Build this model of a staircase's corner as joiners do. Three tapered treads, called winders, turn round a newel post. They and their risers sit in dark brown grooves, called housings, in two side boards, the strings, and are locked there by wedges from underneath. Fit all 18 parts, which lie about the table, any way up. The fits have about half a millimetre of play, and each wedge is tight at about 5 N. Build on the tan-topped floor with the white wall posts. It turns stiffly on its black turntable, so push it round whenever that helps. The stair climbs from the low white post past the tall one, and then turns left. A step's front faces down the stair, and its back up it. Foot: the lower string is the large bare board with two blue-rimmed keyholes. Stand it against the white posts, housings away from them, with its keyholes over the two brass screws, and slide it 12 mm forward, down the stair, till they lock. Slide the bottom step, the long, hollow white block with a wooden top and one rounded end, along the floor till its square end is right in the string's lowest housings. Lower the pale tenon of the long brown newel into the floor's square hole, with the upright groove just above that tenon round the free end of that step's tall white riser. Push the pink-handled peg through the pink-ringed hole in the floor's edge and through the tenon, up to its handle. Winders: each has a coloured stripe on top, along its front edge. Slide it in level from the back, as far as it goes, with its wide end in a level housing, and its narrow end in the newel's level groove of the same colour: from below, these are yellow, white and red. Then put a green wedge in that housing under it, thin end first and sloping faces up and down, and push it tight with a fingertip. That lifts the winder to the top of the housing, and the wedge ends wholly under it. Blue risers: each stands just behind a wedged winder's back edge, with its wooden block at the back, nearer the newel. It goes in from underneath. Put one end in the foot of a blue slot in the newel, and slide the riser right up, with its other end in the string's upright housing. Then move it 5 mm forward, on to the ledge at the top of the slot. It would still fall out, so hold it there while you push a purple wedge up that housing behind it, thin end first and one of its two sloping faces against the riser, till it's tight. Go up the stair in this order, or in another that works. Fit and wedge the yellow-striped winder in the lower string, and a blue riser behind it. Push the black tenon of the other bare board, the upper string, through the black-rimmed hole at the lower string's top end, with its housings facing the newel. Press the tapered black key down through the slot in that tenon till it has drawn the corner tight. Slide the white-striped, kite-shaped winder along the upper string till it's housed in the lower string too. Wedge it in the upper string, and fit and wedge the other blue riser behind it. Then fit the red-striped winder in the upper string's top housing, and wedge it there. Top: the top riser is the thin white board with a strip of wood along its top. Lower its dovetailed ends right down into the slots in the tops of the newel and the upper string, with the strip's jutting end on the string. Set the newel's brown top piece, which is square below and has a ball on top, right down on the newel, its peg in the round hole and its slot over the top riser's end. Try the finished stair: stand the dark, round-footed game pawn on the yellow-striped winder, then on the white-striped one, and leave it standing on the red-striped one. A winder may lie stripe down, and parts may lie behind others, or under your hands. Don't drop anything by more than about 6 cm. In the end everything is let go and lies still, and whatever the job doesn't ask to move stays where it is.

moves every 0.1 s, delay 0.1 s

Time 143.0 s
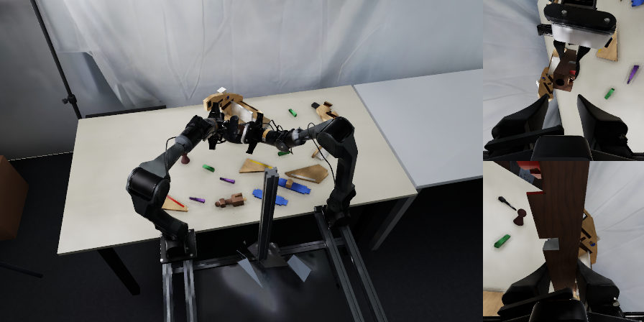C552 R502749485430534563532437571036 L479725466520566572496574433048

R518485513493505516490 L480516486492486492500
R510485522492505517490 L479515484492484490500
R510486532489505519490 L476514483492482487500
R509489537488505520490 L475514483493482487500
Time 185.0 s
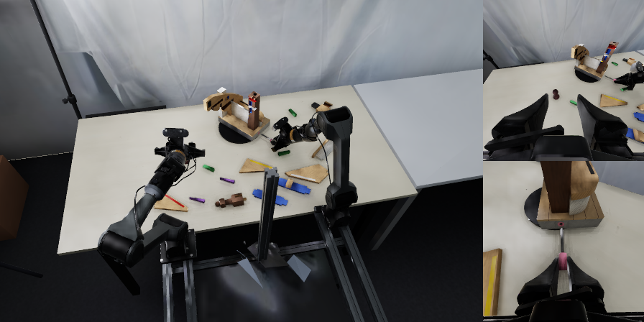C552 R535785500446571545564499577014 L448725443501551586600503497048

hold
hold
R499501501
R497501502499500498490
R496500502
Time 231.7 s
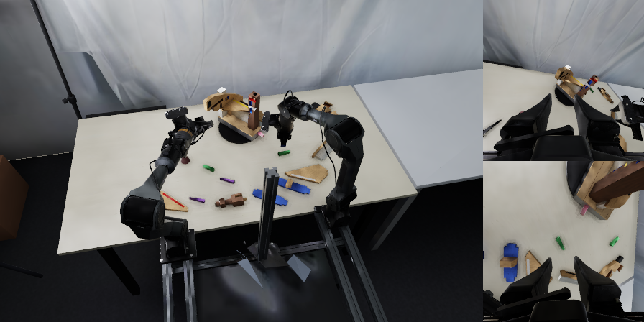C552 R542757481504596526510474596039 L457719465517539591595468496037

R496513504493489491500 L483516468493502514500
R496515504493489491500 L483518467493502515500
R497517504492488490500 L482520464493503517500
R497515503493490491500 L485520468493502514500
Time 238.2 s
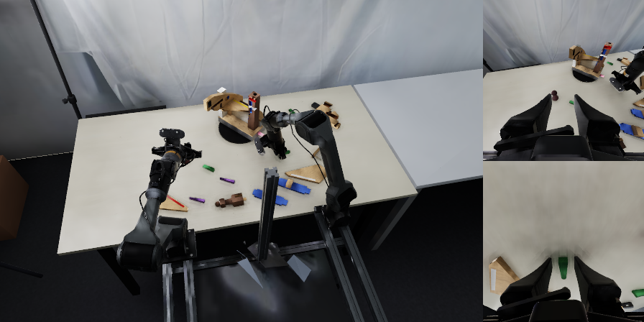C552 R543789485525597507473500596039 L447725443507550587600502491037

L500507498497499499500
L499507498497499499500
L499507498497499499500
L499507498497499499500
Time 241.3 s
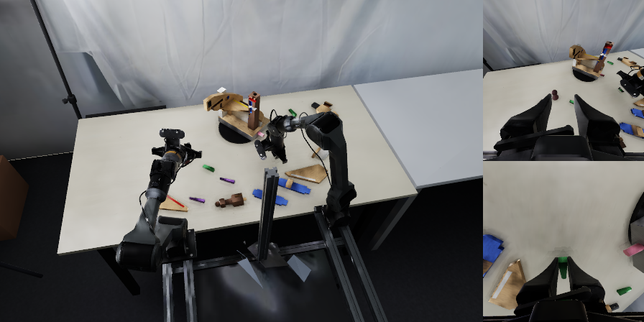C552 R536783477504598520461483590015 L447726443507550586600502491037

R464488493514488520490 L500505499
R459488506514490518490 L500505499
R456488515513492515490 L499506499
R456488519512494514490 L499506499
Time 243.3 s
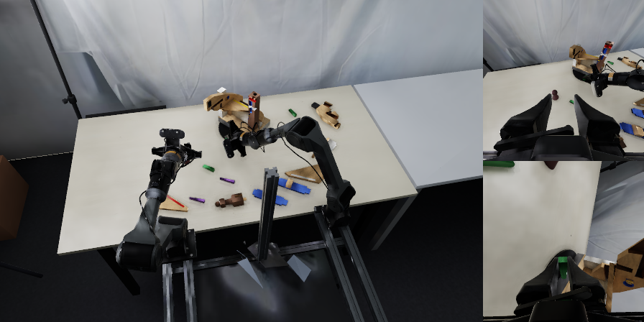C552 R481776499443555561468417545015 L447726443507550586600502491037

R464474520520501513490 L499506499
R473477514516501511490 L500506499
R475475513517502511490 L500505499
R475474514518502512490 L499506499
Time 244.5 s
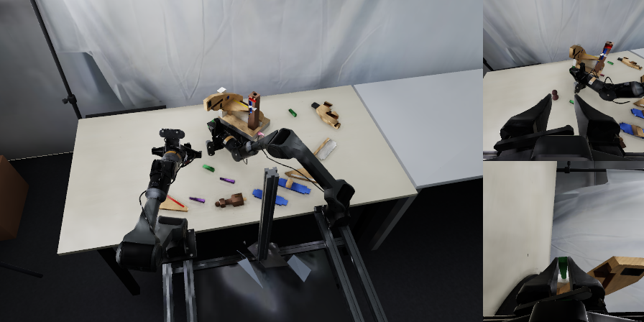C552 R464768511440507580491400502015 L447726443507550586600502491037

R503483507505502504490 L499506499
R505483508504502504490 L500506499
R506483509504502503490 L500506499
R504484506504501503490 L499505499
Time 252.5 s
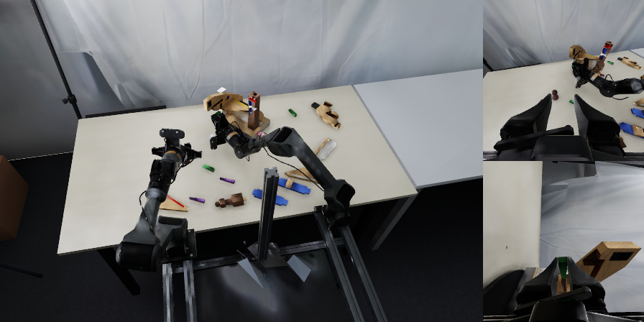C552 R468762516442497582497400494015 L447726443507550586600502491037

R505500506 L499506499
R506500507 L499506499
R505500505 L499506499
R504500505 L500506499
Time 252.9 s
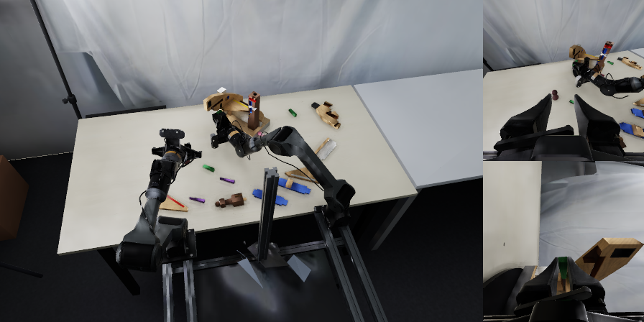C552 R470762518442497582497400494015 L447726443507550586600502491037

R504499505 L500505499
R505498506 L500506499
R506498507 L499506499
R506498507 L499505499
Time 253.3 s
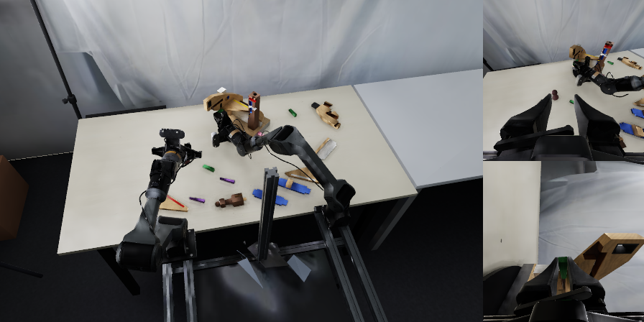C552 R471762520442497582497400494015 L447726443507550586600502491037

R506497507 L499505499
R504497505 L500505499
R504497505 L500506499
R504497505 L500506499
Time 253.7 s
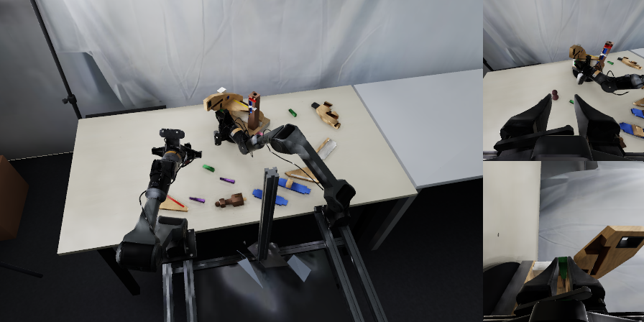C552 R473762522442497582496400494015 L447726443507550586600502491037

R504497506 L499505499
R505497507 L499505499
R505497508 L499505499
R505497508 L500505499
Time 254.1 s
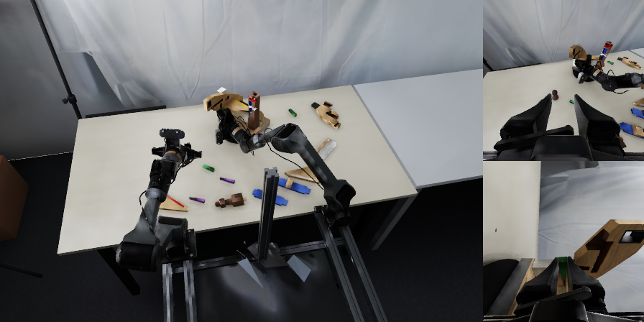C552 R475762524442497582496400494015 L447726443507550586600502491037

R504497507 L500506499
R504498506 L499505499
R502498504 L499506499
R501498503 L499505499
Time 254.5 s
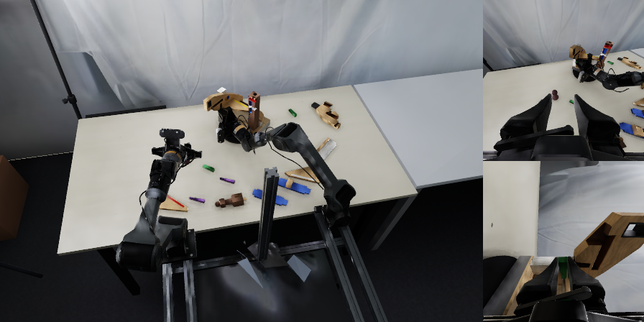C552 R476761525442497582497400494015 L447726443507550586600502491037

R499498501 L500505499
R497499499 L500506499
R497499499 L500505499
R497499500 L499506499
R497499500 L499506499
R498499499 L499505499
R498499499 L500505499
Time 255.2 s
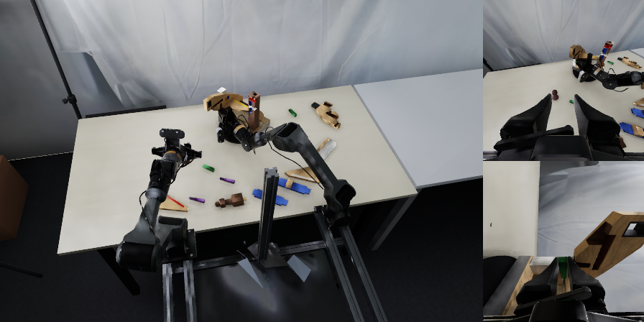C552 R475761525442497581497400494015 L447726443507550586600502491037

R498499499 L500506499
R498499499 L500506499
R498499499 L499505499
R498499499 L499506499
R498499499 L499505499
R498499500 L500505499
R499499500 L500506499
L500505499
L499505499
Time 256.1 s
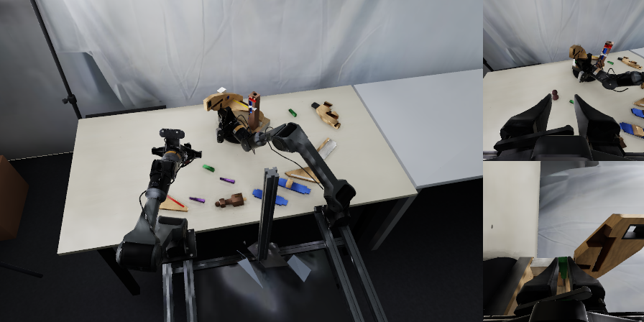C552 R475761525442498581496400495015 L447726443507550586600502491037

L499506499
L500506499
L500505499
L499505499
L500506499
L500506499
L499505499
L500506499
L500506499
L499506499
L499505499
L500505499
L500506499
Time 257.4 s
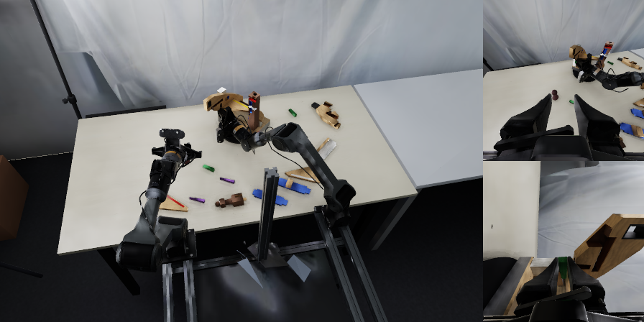C552 R475761525442498581496400495015 L447726443507550586600502491037

L499506499
R500500500 L499505499
R501500500500500499514 L499505499
R501500500500500500512 L500506499
R500500500500500500508 L500505499
L500506499
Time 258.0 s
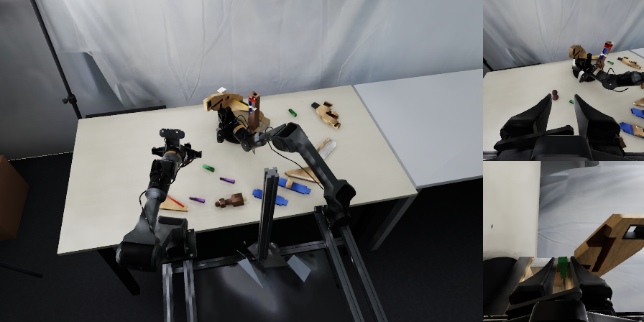C552 R475761525442498581496400494026 L447726443507550586600502491037

L499506499
L499505499
L500506499
L500506499
R497501495 L499505499
R494501491 L500505499
R494501492 L499506499
R493501491499502502475 L499506499
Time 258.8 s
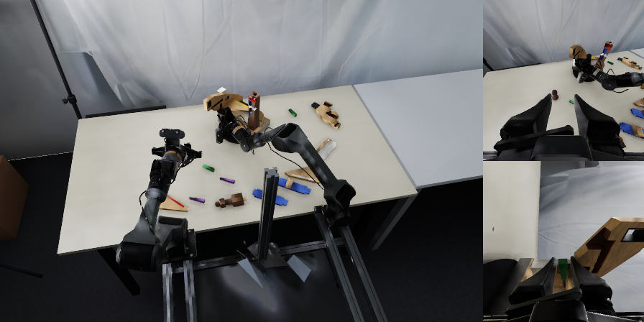C552 R474761524442498581496400495026 L447726443507550586600502491037

R494501492499503503475 L499505499
R495500493499504504486 L500505499
R496500495498507509486 L500506499
R497501498497510513486 L500506499
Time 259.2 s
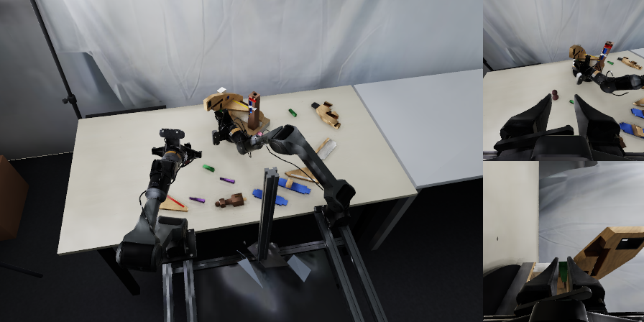C552 R471761521446497584501400497015 L447726443507550586600502491037

R499502500496512515490 L499506499
R500502501495513516490 L499506499
R501504501495514516490 L499505499
R501506501494514516490 L500505499
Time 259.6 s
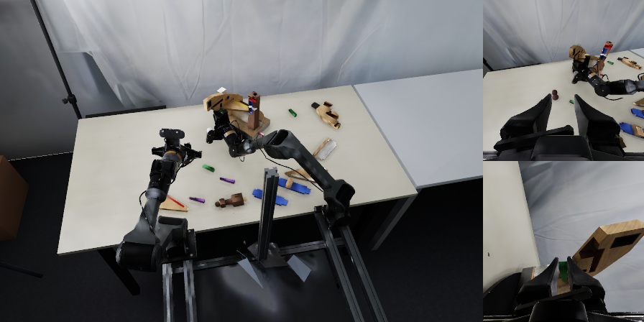C552 R470760521459491591517402498015 L447726443507550586600502491037

R501507501493514518490 L500506499
R501508501492514519490 L500506499
R501508500492513520490 L499505499
R501508500493513520490 L499506499
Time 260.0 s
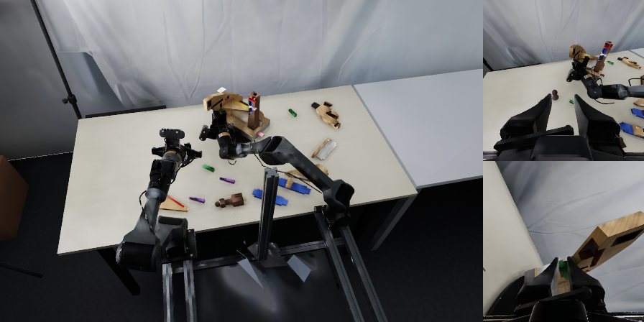C552 R470759522476490597533406499015 L447726443507550586600502491037

R501509499493512519490 L499506499
R501509499493510517490 L500505499
R501509499495506510492 L500506499
R502506500498503504500 L499506499
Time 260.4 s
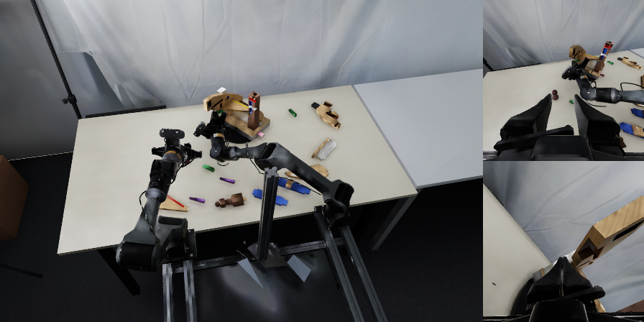C552 R470761522489494599551414500000 L447726443507550586600502491037

R502505500 L499505499
R501505500 L500505499
R501505500 L500505499
R501505500 L499506499
R501505500 L500506499
R501505500 L499505499
R501505500 L499505499
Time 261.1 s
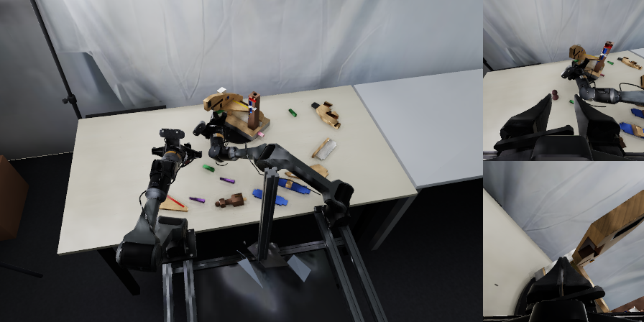C552 R470761522490494599552415500000 L447726443507550586600502491037

R501504500 L500505499
L500506499
L499506499
L500505499
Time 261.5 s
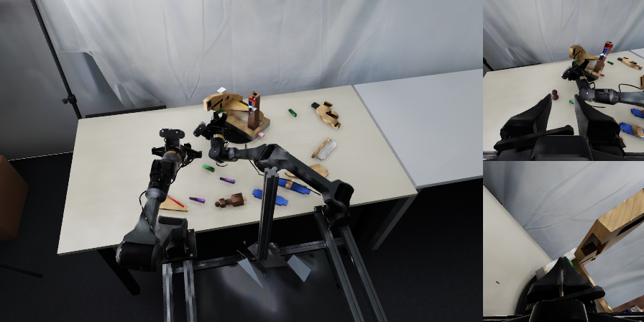C552 R470762522490494599551414500000 L447726443507550586600502491037

L500506499
L499506499
L499506499
L499505499
L500506499
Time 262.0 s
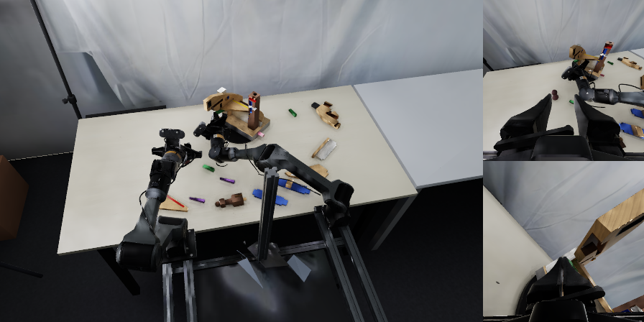C552 R470762522490494599552414500000 L447726443507550586600502491037

L500506499
L500505499
L500505499
L499506499
L499506499
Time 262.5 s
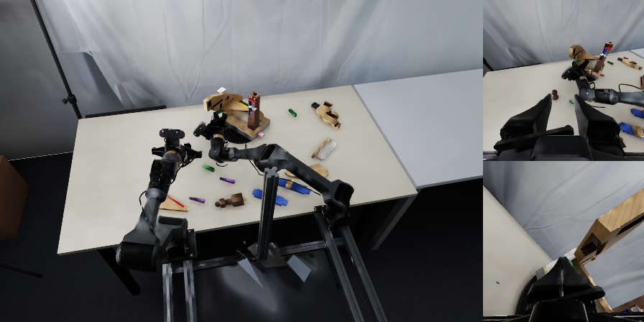C552 R470762522490494599552414500000 L447726443507550586600502491037

L499505499
L500505499
R499500498 L500506499
R497500496 L500505499
R495500493 L499506499
R493500491 L499505499
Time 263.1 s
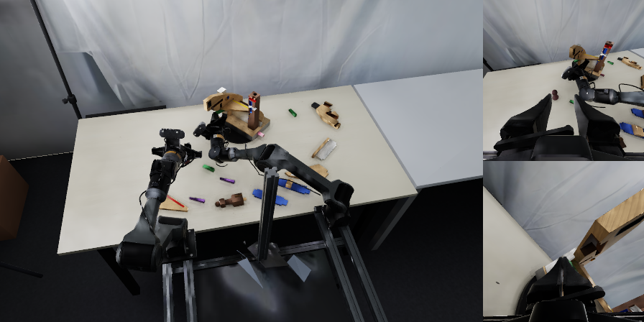C552 R470762521490493599552414499000 L447726443507550586600502491037

R494500492 L499506499
R495501494 L500505499
R499501497500499496532 L500506499
R501500500501497493532 L500505499
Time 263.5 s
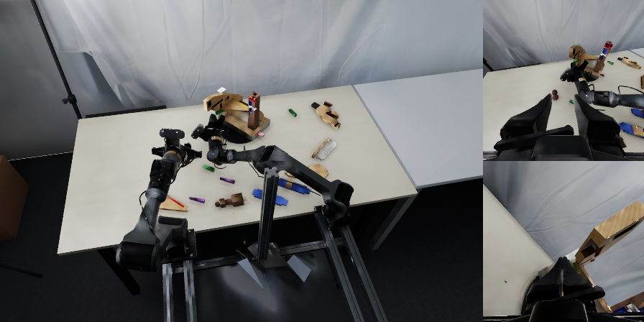C552 R468762519489493599551414499011 L447726443507550586600502491037

R503500501502493487522 L499505499
R503496502504490484500 L499505499
R503494503504488482500 L499505499
R503494502504487482500 L500505499
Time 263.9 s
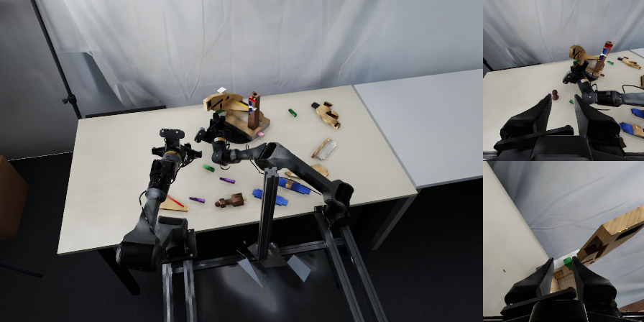C552 R470763519479492598535406500032 L447726443507550586600502491037

R503495502504487481500 L500506499
R502495501504487481500 L500506499
R502495502504487481500 L499505499
R503496501504487481500 L499505499
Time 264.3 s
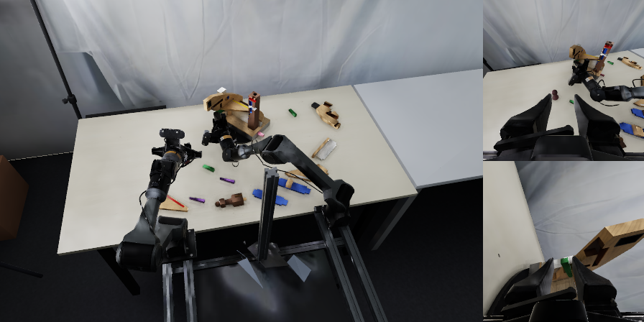C552 R471762519463494593513401499032 L447726443507550586600502491037

R503496501504489482500 L500506499
R503497501504491484500 L500506499
R502497501502494490500 L499506499
R501497501501497495500 L500505499
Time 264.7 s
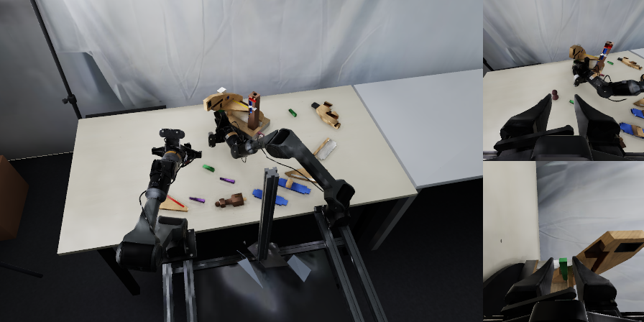C552 R472762519453498588498400496032 L447726443507550586600502491037

R501497501 L499505499
R501497501 L499505499
R502498501 L500506499
R502498501 L500506499
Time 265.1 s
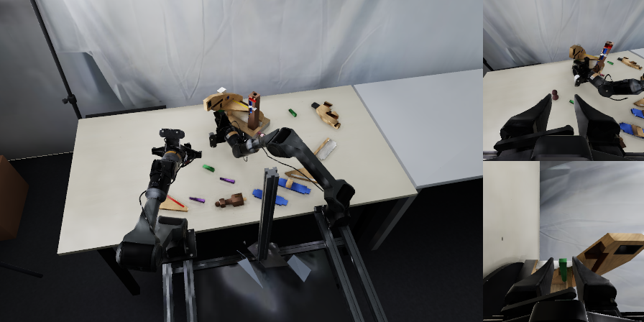C552 R471762519451498587495400495032 L447726443507550586600502491037

R502497501 L499505499
R501497501 L500505499
R501497501 L499505499
R501497502 L499506499
R501497502 L500506499
R501497501 L500505499
R501496501 L499505499
R501497502 L499506499
R501497502 L500505499
R501497501 L500505499
R501497501 L499505499
R501497502 L499506499
R501497501 L499506499
R501497501 L500505499
R501497501 L500505499
R501497502 L499505499
R501497501 L499506499
R501497501 L500505499
R501497501 L500505499
R501497501 L499506499
R501498501 L500505499
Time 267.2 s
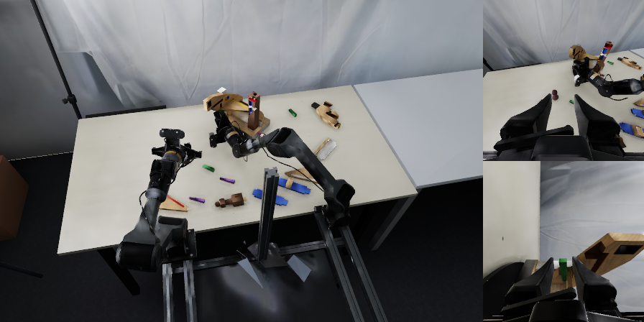C552 R471762519451498587495400495032 L447726443507550586600502491037

R502498502 L499505499
R502499502 L499505499
R502500501 L500505499
L500506499
L499506499
R502501504501503500494 L500505499
R503501507503505500494 L500505499
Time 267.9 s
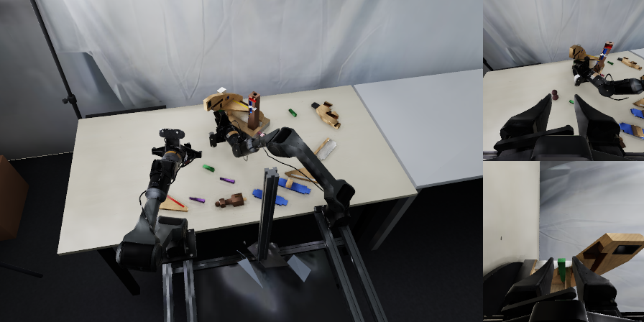C552 R471761519451498587494400495030 L447726443507550586600502491037

R502501510503506500500 L499505499
R501502510503505501500 L499506499
R500502510502504501500 L499506499
R499501509501503501500 L500505499
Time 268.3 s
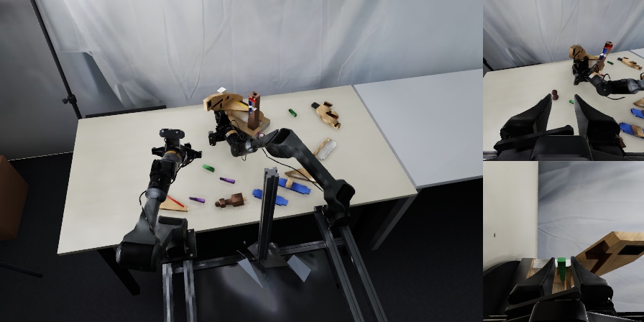C552 R472762522455496589494400493027 L447726443507550586600502491037

R498500510 L500505499
R499501507 L500505499
R501501505 L499505499
R501501504 L499506499
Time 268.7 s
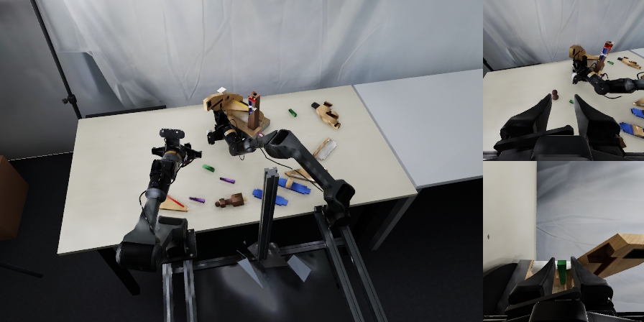C552 R471762523456496590493401492027 L447726443507550586600502491037

R501501504 L499505499
R501501503 L500505499
R502501503 L500505499
R502501503 L500505499
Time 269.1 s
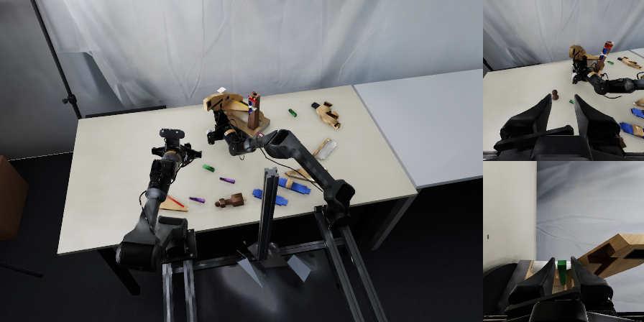C552 R471762524456496590494401492027 L447726443507550586600502491037

R502501503 L499505499
R502501503 L499505499
R502501503 L499505499
R501501503 L500505499
R501501502 L500506499
L500505499
L499505499
L499505499
L499506499
L500506499
L500505499
L500505499
L499506499
L499505499
L499505499
L500505499
L500505499
L500505499
R500499500500500500480 L499505499
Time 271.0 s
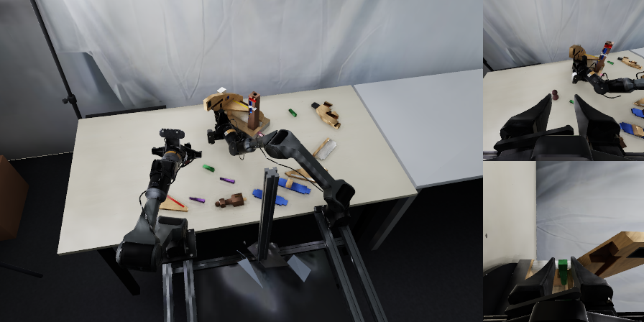C552 R471762524457496590494400493027 L447726443507550586600502491037

R500499500500500500480 L499505499
R500500500500500500492 L500506499
R500500500500500500492 L500506499
R500499500501500500492 L499505499
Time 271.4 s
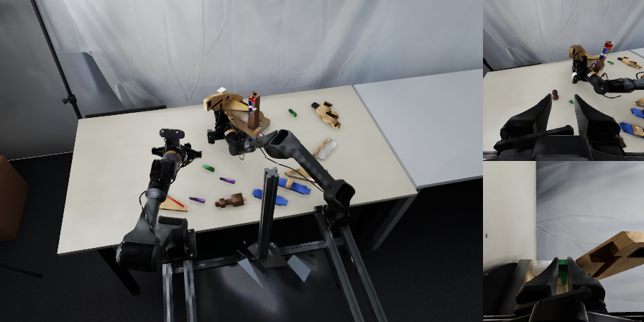C552 R471762524457496590494400493015 L447726443507550586600502491037

L500505499
L499506499
L499505499
L500505499
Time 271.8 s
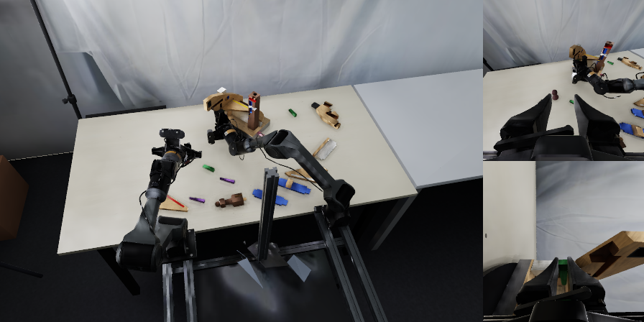C552 R471762524457495590494400492015 L447726443507550586600502491037

L500505499
L499505499
L500506499
L499505499
L499505499
L500505499
L500506499
L499505499
L500505499
L499506499
L499505499
L500506499
L500506499
L499505499
L499505499
L499505499
L500506499
L500505499
L500505499
L500505499
L499505499
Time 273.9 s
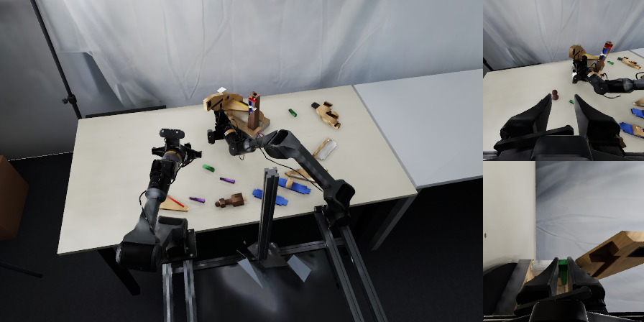C552 R471762524457495590494400492015 L447726443507550586600502491037

R500500499500498500490 L499506499
R501499499500496500490 L499506499
R502500499499494500490 L500505499
R502499498498492500490 L500505499
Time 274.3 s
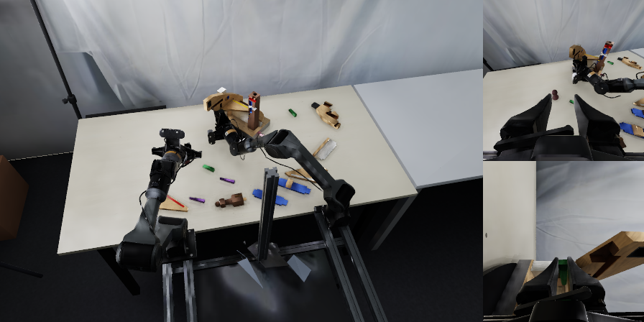C552 R471762524454495589494401491015 L447726443507550586600502491037

R502498498498491500490 L500505499
R501498498498490500490 L499505499
R500498498498490500490 L499505499
R499498497497490500490 L499505499
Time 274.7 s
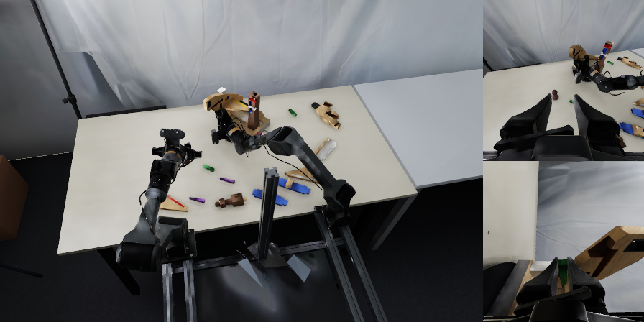C552 R472762524446495584495401491015 L447726443507550586600502491037

R499498496497490500490 L500505499
R500498496497490500490 L500506499
R500498496497490500490 L500505499
R500498497497490500490 L499505499
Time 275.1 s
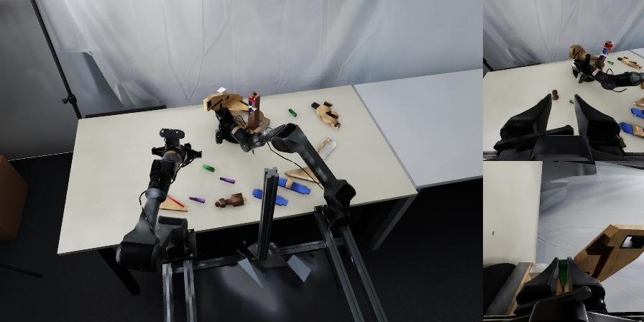C552 R472761524436497577496400492015 L447726443507550586600502491037

R501498498498491500490 L499505499
R501499498498493500490 L499505499
R502499500498496500490 L500506499
R503498501 L500505499
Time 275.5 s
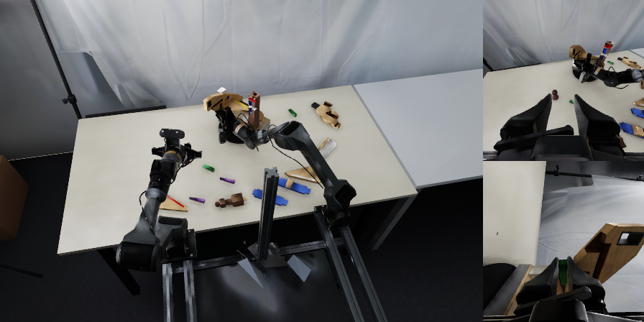C552 R472761523430498571496400493015 L447726443507550586600502491037

R504499503 L500505499
R504499504 L499505499
R500500500500500500490 L499505499
L499505499
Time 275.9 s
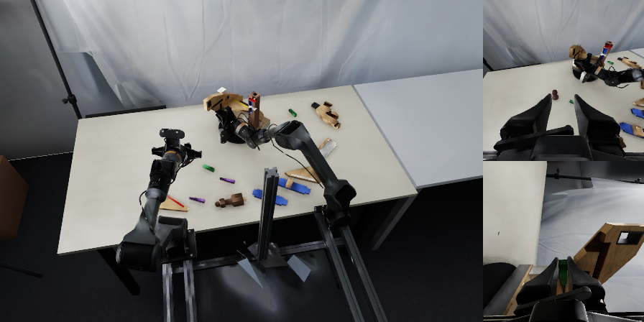C552 R472761523429498570496400493015 L447726443507550586600502491037

L500505499
L500505499
R500500500500500500514 L500505499
R500500500500500500511 L499505499
R500500500500500500507 L499505499
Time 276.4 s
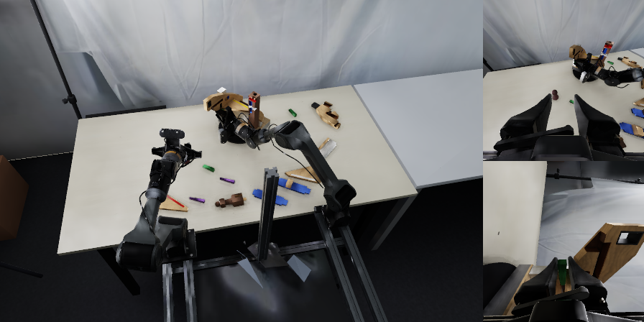C552 R472761523429498570496400493022 L447726443507550586600502491037

L499505499
L500505499
L500505499
L500505499
R500501500 L500505499
L500505499
L499505499
R498501498 L499505499
R497501496 L500505499
R494501493 L500505499
R492501491 L499505499
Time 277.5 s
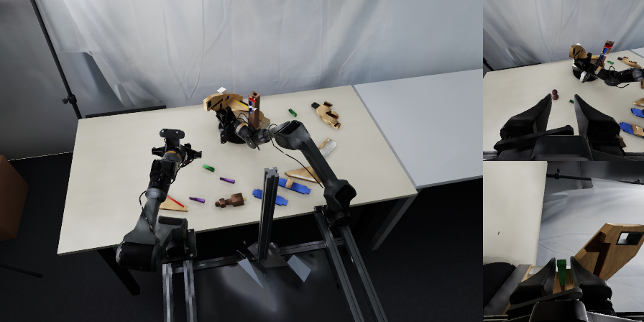C552 R472761523429498570496400492025 L447726443507550586600502491037

R492501490 L500505499
R493501491 L500505499
R494501491 L499505499
R495501492 L500505499
